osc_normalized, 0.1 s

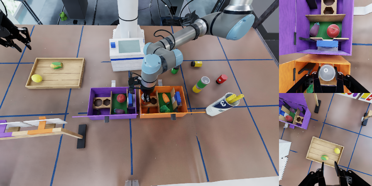R 349 -508 296, 1 0 -100, 32 -95 1, 40. L 545 87 74, 7 1 -100, -100 1 -7, 53. Camera 850 -8 793, -43 7 -90, 7 100 5

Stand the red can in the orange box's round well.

[0.000, 0.000, 0.000, 0.000, 0.000, 0.000, 0.08, 0.005, 0.000, -0.004, 0.001, 0.015, 0.000, 0.70]
